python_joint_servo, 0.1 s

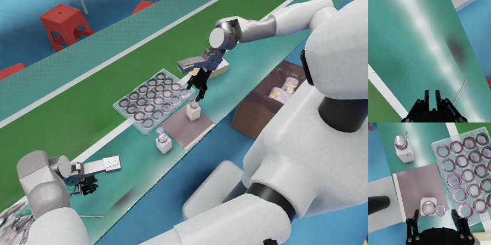R joints 93 48 -103 -102 60 49 30, 430 -86 161, 13 40 -91, 96 -29 1, 69. L joints -104 66 128 -76 -6 -24 -61, 434 440 91, 4 -11 -99, -88 47 -9, 14. Camera 67 351 821, 37 -38 -85, -72 -70 0
right.servo_j([1.619, 0.837, -1.794, -1.786, 1.046, 0.852, 0.522])
right.gripper.move(0.069)
left.servo_j([-1.816, 1.148, 2.239, -1.318, -0.108, -0.421, -1.059])
left.gripper.move(0.014)

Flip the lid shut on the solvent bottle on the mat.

right.servo_j([1.617, 0.837, -1.793, -1.786, 1.047, 0.853, 0.520])
right.gripper.move(0.070)
left.servo_j([-1.717, 1.071, 2.267, -1.040, 0.023, -0.735, -0.928])
